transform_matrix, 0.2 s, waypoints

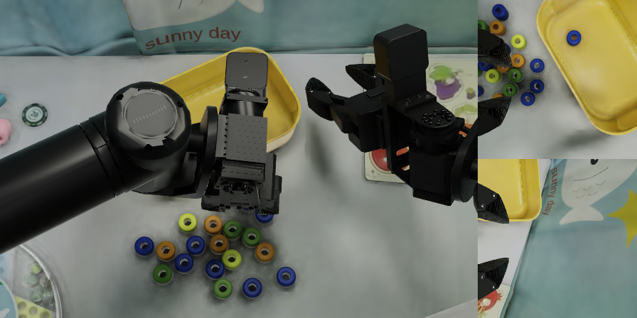R 545 -78 127, 76 24 -60, 29 -96 -2, 49. L 378 63 82, 6 -2 -100, -15 -99 1, 41. Camera 141 85 859, 37 -3 -93, -8 -100 0
right matrix: 0.579 0.295 0.760 0.545 0.166 -0.955 0.244 -0.078 0.799 -0.015 -0.602 0.127; gripper: 0.049
left matrix: 0.987 -0.147 0.061 0.378 -0.146 -0.989 -0.016 0.063 0.063 0.007 -0.998 0.082; gripper: 0.041

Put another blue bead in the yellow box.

right matrix: 0.536 0.246 0.807 0.530 0.128 -0.969 0.210 -0.126 0.834 -0.009 -0.551 0.164; gripper: 0.050
left matrix: 0.985 -0.170 0.041 0.342 -0.170 -0.985 -0.020 0.039 0.044 0.013 -0.999 0.077; gripper: 0.042
